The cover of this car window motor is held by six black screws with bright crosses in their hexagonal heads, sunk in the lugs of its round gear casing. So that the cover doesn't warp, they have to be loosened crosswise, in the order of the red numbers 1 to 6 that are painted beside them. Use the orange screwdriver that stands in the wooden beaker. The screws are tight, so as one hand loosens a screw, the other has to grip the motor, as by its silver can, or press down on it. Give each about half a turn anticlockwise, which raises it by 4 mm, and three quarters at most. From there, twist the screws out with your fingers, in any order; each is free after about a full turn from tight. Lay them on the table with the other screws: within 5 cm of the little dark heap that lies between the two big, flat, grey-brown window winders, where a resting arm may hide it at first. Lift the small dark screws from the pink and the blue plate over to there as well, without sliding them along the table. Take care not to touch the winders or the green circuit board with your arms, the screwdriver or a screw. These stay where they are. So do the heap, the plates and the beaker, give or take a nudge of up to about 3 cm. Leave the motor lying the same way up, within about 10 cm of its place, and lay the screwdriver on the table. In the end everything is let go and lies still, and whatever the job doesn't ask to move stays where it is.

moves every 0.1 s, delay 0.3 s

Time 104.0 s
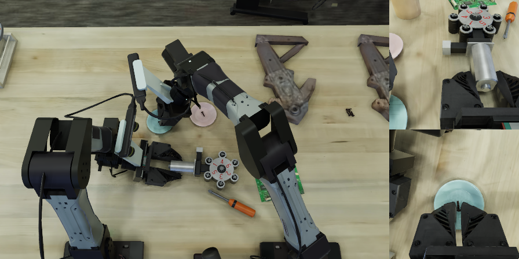C568 R472716346449585484476503597005 L490716310595529492492499400029

R498498499
R500503497
R501506496
R501505496
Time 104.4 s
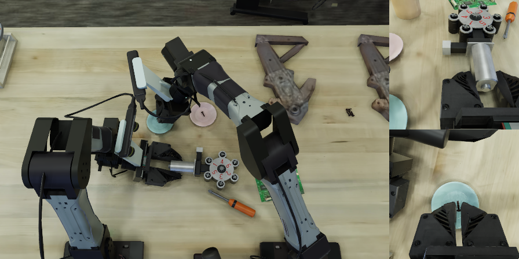C568 R471713347447584487476499597005 L490716310595529492492499400029

R500504498
R500502499
R500502499
R500502500
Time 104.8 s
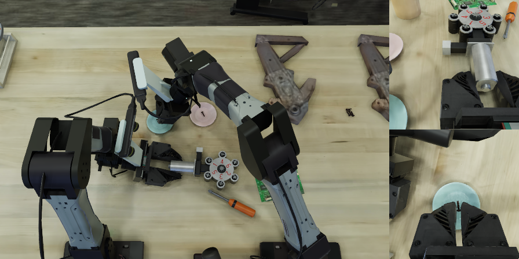C568 R471714346447583487476500597005 L490716310595529492492499400029

R500502500
R500502500
R500494500
R500486500
R505466500499501498495
R509449500498503497495
R530451499496512493495
R553463496493521488495
R579483493489531482495
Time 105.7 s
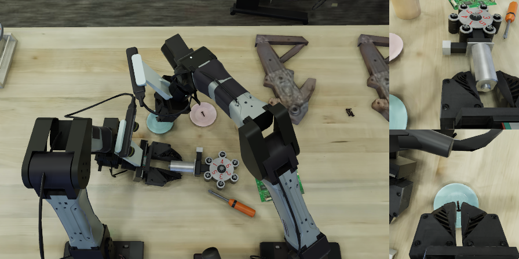C568 R471708347446583487476500597005 L490716310595529492492499400029

R596492500490539479495
R601497505493544479495
R601500506496545479495
R598501508499546481495
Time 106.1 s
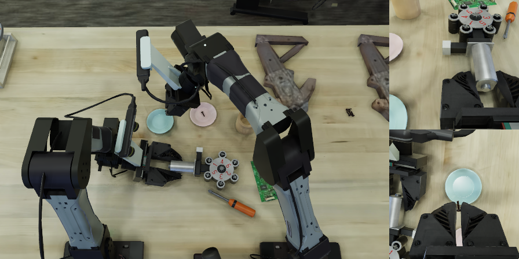C568 R483696345450586491494508600005 L490716310595529492492499400029

R596500511502546482495
R597499513504547484495
R598498514506548485495
R598498512508548487495
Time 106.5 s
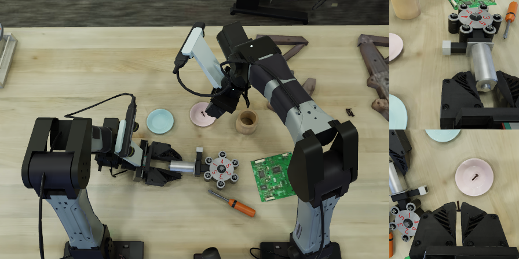C568 R513696344465594501539513591005 L490716310595529492492499400029

R599498512510548488495
R599497511512548489495
R599496513513547490495
R599495513516547492495
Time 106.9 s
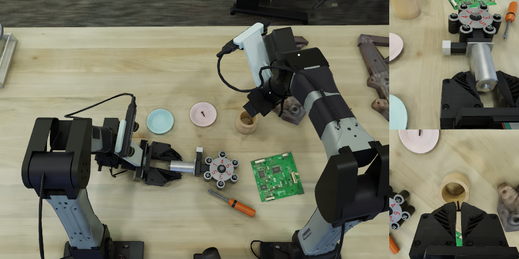C568 R542696345481597516578505563005 L490716310595529492492499400029

R599495513517546494495
R599498512519545495495
R598500513521544496495
R586511513521538496495
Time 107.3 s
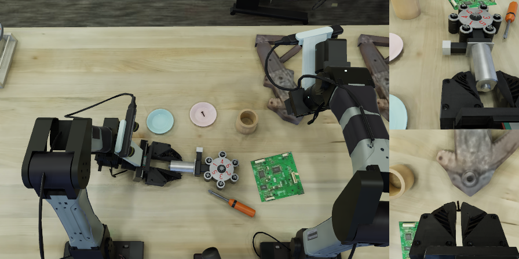C568 R571697346497595530598497519005 L490716310595529492492499400029

R576518514520532496495
R556523516517523496495
R543524518515516495495
R529525518510510494495
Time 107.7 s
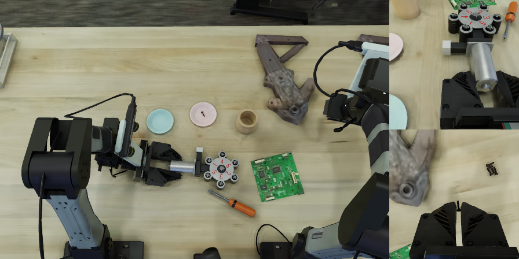C568 R597702345511591541597499475005 L490716310595529492492499400029

R522526514507506494495
R518520512505504494495
R517515511504503494495
R516509509504503495495
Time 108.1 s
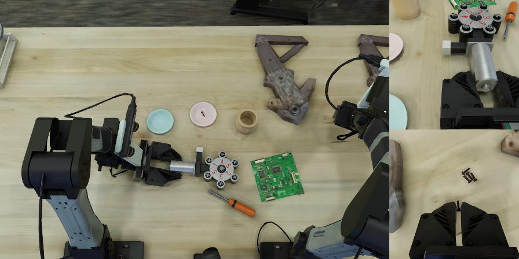C568 R606711346517587547592503461005 L490716310595529492492499400029

R515507507503503495495
R513505504502503496495
R513504503501503496495
R513504502500503496495
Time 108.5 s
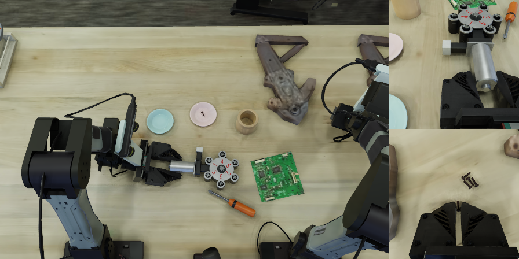C568 R607716348518585549592503461005 L490716310595529492492499400029

R512505501500503496495
R512505501500503496495
R511504501500503497495
R509502500500503497495
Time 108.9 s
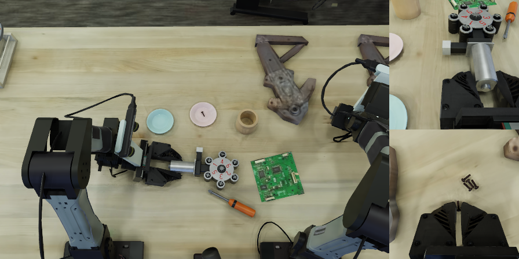C568 R607716349519584551592503461005 L490716310595529492492499400029

R506500499
R503499499
hold
hold
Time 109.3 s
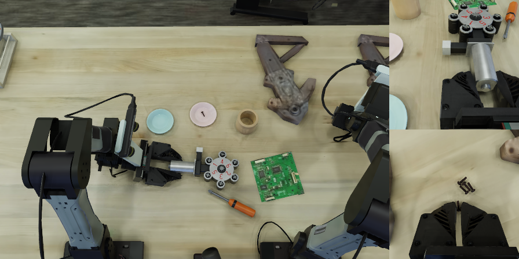C568 R610717349521584550591501459005 L490716310595529492492499400029

hold
hold
hold
R499500500500499501506
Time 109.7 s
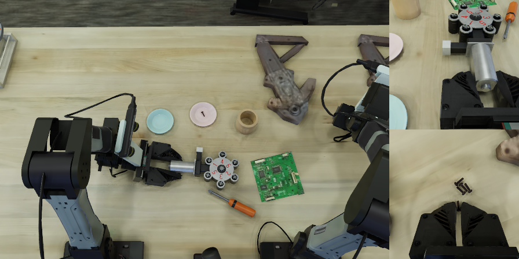C568 R610717349523583550591500458005 L490716310595529492492499400029

hold
R499501501500499500509
hold
R499501501500499500514
R499501501500499500507
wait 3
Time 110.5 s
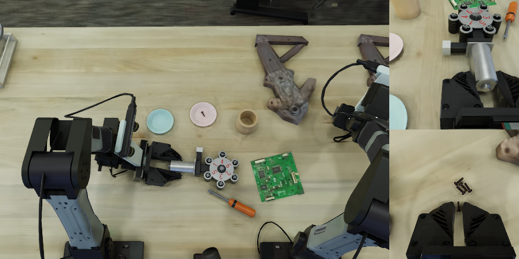C568 R610717349523583550591500458013 L490716310595529492492499400029

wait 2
R500500500
hold
R500488499
R500475499
R491455500498498500500
R484433503499497499500
R463431504496492498500
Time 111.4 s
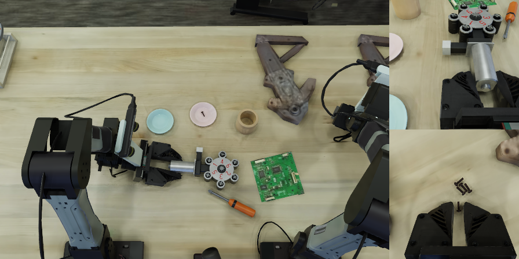C568 R610717349523584550591500458013 L490716310595529492492499400029

R441444501492488498500
R421472493485485499500
R415492486481485499500
R417498484480486498509
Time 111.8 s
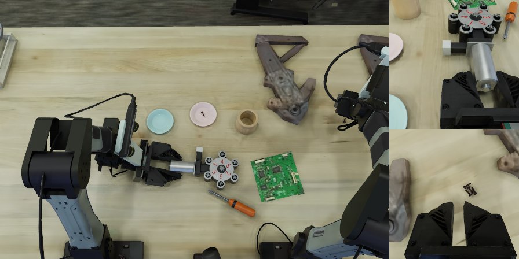C568 R604701353521583551593498464013 L490716310595529492492499400029

R420499487481486498509
R423500490482487498506
R424501490483486498500
R424499490484486498500
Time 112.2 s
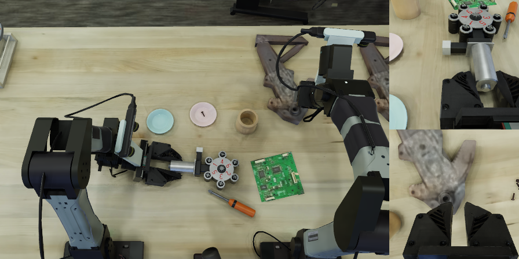C568 R574696354511590543599494488019 L490716310595529492492499400029

R423498490484485498500
R423499490485484499500
R423500489485483500500
R428510487485484501500
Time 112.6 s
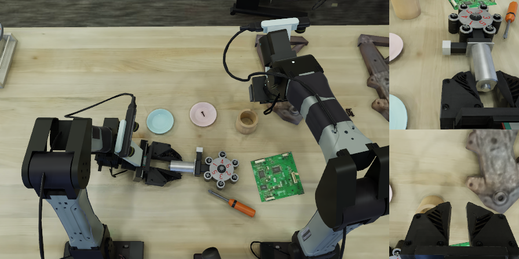C568 R545697355503595532599493510022 L490716310595529492492499400029

R434518486485485501500
R451527485487488500500
R465530485489491500500
R483525486492495499500
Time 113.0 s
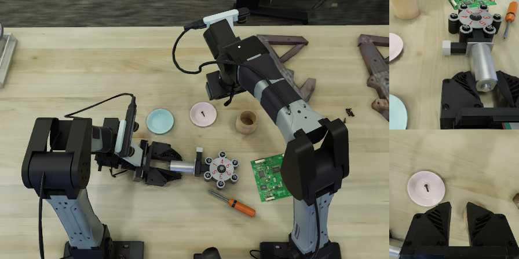C568 R517698357496597523595496531022 L490716310595529492492499400029

R493518491495497500500
R497510495
R499508495
R500506495
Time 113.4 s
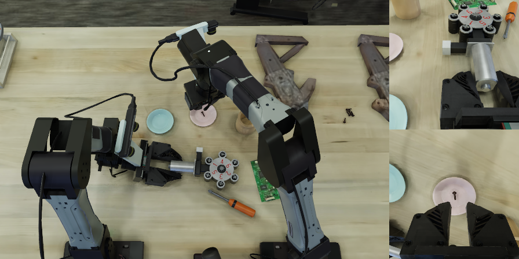C568 R506708355495599513592500540022 L490716310595529492492499400029

R501503495
R501503494
R502503493497500498500
R502503493497500498500
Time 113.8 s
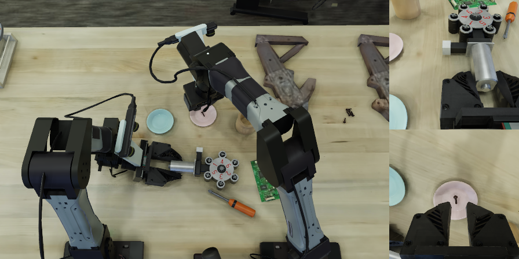C568 R505710355494599514591500540022 L490716310595529492492499400029

R502503492497500498500
R502503492497500498500
R502502492497500499500
R502502494497500499500
R501501496
R501501497
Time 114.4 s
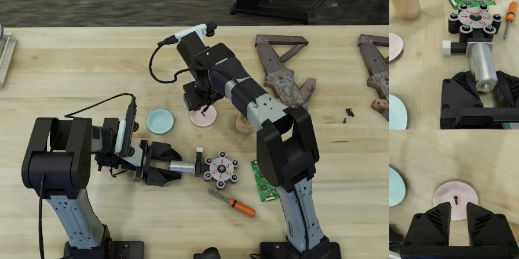C568 R505711355494599514591500541022 L490716310595529492492499400029

hold
R499497502
R499497502
R499497502
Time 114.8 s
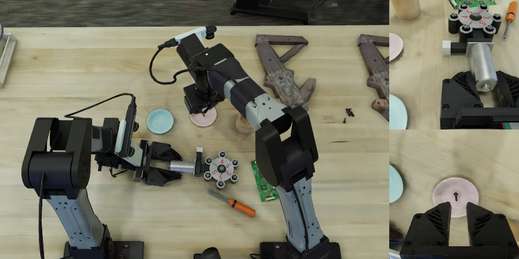C568 R506712353496599511591500541022 L490716310595529492492499400029

R499497502
R499497502
R499497502
R499497502
R499497502
R497500502
R496504502
R495509502
R494513503
R496516502
R498519501
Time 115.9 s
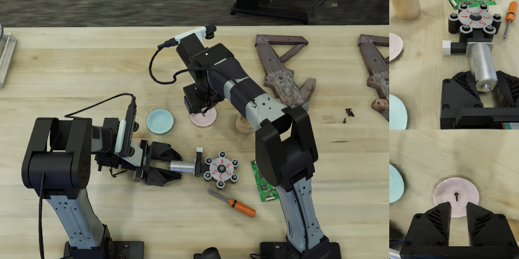C568 R505712353495599511591500541022 L490716310595529492492499400029

R500520500
R500520499
R500519499
R501518498
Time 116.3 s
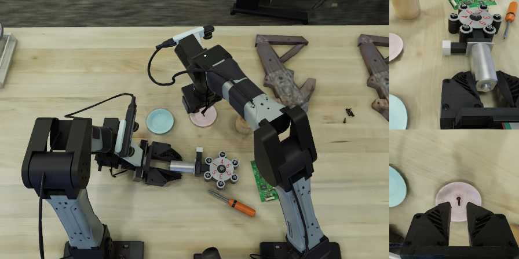C568 R504713354494599513591500541022 L490716310595529492492499400029

R501516498
R501514497
R501513498
R501512497
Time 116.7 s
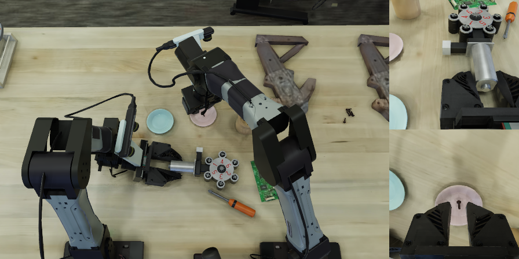C568 R504715355494599513591500541022 L490716310595529492492499400029

R501512497
R502512497
R502510497499500499488
R501506498499500499488
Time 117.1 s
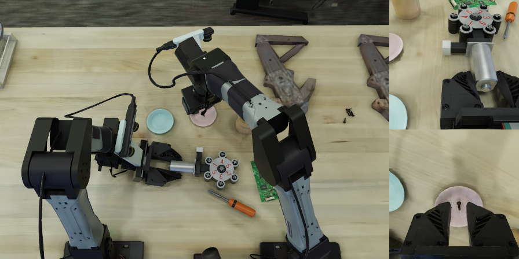C568 R504716355494599513591500541022 L490716310595529492492499400029

R500501500500500500493
hold
R500501499500500500489
R500500499500500500489
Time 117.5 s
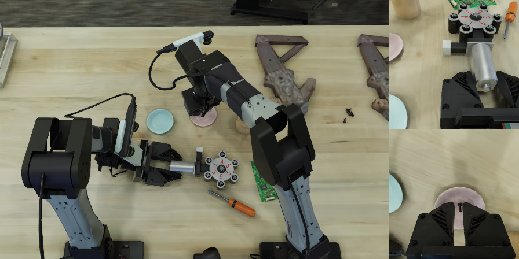C568 R504718354494599512591501541011 L490716310595529492492499400029

R501500499500500499495
R501500499500500499495
R500497498499500500495
R500494498
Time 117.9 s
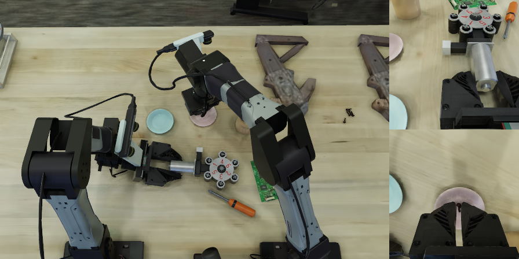C568 R504718354494599512591500541006 L490716310595529492492499400029

R500491499
R501488499
R501488499
R500488501
R499489502
R498489503
R498490504
R499493502
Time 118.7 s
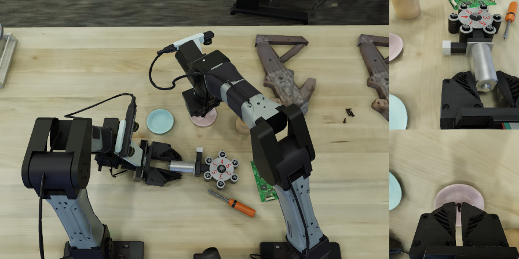C568 R504717353495599510591500541006 L490716310595529492492499400029

R500497501
hold
hold
hold
